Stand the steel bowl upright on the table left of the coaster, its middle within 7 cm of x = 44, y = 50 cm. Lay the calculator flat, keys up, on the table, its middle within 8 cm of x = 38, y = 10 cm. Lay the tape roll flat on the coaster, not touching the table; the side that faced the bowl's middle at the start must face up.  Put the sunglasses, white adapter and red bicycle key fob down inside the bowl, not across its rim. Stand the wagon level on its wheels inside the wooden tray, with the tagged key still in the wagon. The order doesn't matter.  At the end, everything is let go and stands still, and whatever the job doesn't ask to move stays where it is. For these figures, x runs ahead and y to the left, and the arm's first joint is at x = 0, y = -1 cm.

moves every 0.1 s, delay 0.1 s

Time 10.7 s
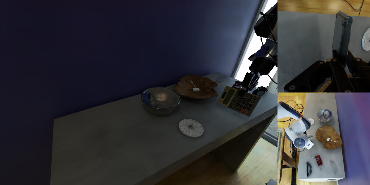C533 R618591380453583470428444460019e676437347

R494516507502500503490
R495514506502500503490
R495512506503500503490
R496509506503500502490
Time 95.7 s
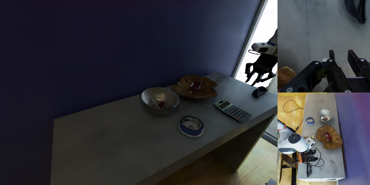C533 R655593414491598515545518413030e685438349

R554500520506491503500
R553501521506490504500
R542502521506491504500
R531501521506492505500
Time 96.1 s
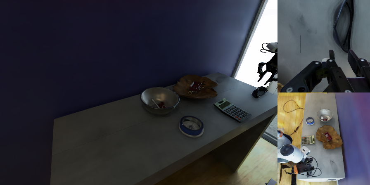C533 R674594416491598517551520416030e695438349

R514500520505494504500
R501498520505495504500
R494497521505496503500
R492496522505497503500
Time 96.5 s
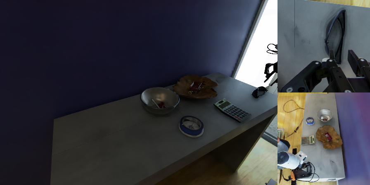C533 R681595416489598518553521418030e701439349

R493496521504497503500
R494496520504497503500
R495497518503498503500
R498499513502499502500
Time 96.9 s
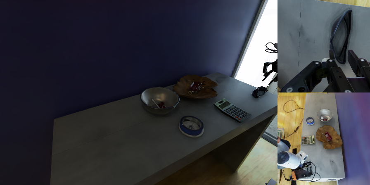C533 R680594419487597520555524420030e702439349

R500501507
R500501502
hold
R502500498
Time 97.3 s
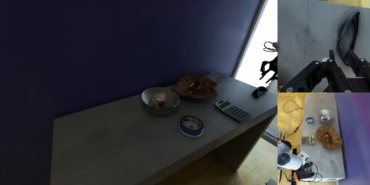C533 R679594422485597521555526421030e704440351

R502500498
R502500498
R501499498
hold
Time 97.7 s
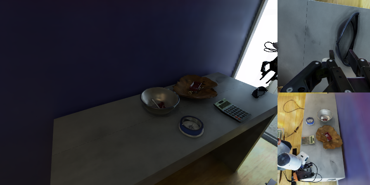C533 R680594422485597521555526420030e704440351

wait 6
R501499499
hold
hold
hold
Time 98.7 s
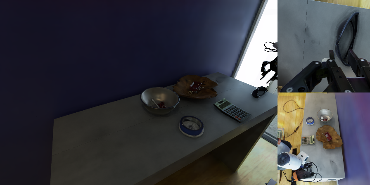C533 R679594422485597521555526421030e704440351

hold
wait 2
R499508501
R499515503500502500500
R498522504
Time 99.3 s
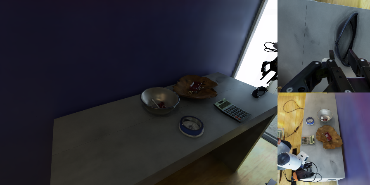C533 R680594421486597521555525421030e703440351

R496527506500503501500
R496528507499502502500
R497528508
R498528510
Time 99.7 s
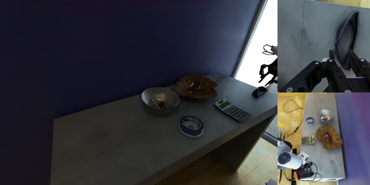C533 R679599421487597522554526420030e699443357

R499528510
R498528510
R498528509
R499523508
